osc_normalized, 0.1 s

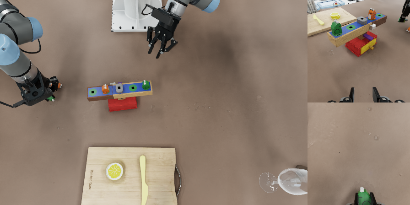R 484 -362 42, 1 1 -100, 49 -87 -1, 24. L 317 64 88, 54 -42 -73, -61 -79 0, 38. Camera 848 10 803, -39 5 -92, 5 100 4

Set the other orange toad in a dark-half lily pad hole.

[0.000, 0.000, 0.000, 0.000, 0.000, 0.000, 1.00, 0.000, 0.000, 0.000, 0.000, 0.000, 0.000, 0.15]
